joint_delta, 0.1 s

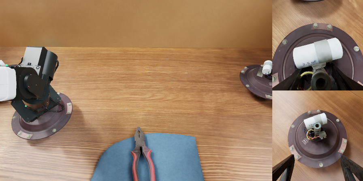R joints -41 143 140 -81 -37 -79, 446 -498 149, 46 40 -79, 65 -76 -1, 72. L joints -3 89 46 -23 -28 -47, 331 309 86, 39 44 -81, 76 -65 1, 39. Camera 1 -1 531, 67 3 -74, 3 -100 -1

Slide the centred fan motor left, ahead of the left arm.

R508507512496504508500 L585404477554483617461
